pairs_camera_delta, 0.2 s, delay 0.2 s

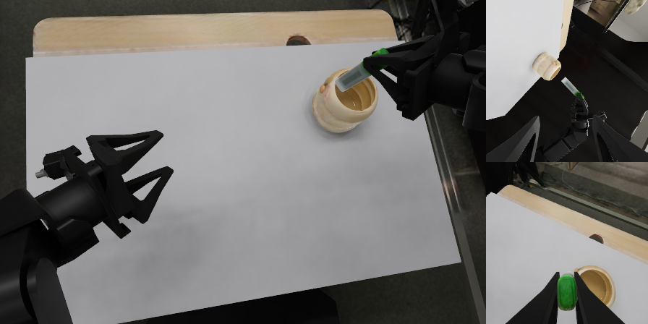R 181 -137 442, -57 -43 70, 78 -56 28, 15. L -106 -7 405, 67 -51 54, -7 -77 -63, 55. Base. Camera 609, 14 -22 -97

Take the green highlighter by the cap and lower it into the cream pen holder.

R: position x=+19 y=-12 z=+13 rotation rx=-2.4 ry=+3.6 rz=-1.9 grip=-15 | L: position x=+0 y=+0 z=+0 rotation rx=-0.1 ry=+0.0 rz=+0.0 grip=+2
